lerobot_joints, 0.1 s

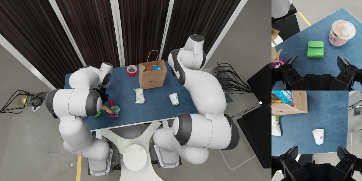R joints -3 -21 -13 -134 -5 113 -57, 417 -378 339, -1 0 -100, -2 -100 0, 85. L joints -21 10 11 -134 16 109 150, 366 251 134, -48 38 -79, 58 81 4, 84. Camera -133 -22 1202, 47 -3 -88, -9 -100 -2
{"right_j1.pos": -2.5, "right_j2.pos": -20.8, "right_j3.pos": -13.4, "right_j4.pos": -134.2, "right_j5.pos": -5.2, "right_j6.pos": 113.0, "right_j7.pos": -56.8, "right_grip.pos": 100, "left_j1.pos": -21.1, "left_j2.pos": 9.7, "left_j3.pos": 10.7, "left_j4.pos": -134.3, "left_j5.pos": 16.2, "left_j6.pos": 108.8, "left_j7.pos": 149.7, "left_grip.pos": 99}

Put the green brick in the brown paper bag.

{"right_j1.pos": -2.4, "right_j2.pos": -21.3, "right_j3.pos": -13.2, "right_j4.pos": -134.9, "right_j5.pos": -5.3, "right_j6.pos": 114.0, "right_j7.pos": -56.6, "right_grip.pos": 100, "left_j1.pos": -21.1, "left_j2.pos": 12.3, "left_j3.pos": 10.1, "left_j4.pos": -132.7, "left_j5.pos": 16.0, "left_j6.pos": 108.2, "left_j7.pos": 152.4, "left_grip.pos": 98}
